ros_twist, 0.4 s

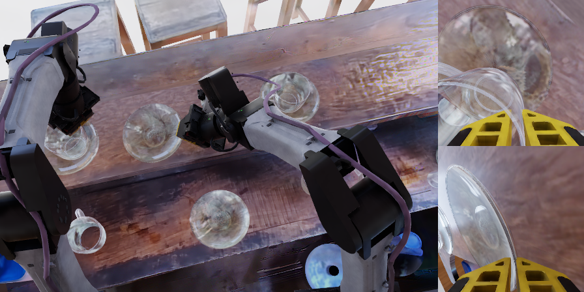R 382 69 176, 18 65 -74, -19 -71 -68, 3. L 403 294 221, -2 19 -98, 76 -64 -15, 7. Camera 50 17 940, 36 -3 -93, -8 -100 0

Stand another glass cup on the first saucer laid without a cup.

right_twist: {linear: {x: 0.001, y: 0.001, z: -0.007}, angular: {x: 0.01, y: 0.00, z: 0.01}}
right_gripper: {position: 0.000}
left_twist: {linear: {x: 0.000, y: 0.002, z: -0.006}, angular: {x: 0.00, y: 0.01, z: 0.00}}
left_gripper: {position: 0.000}
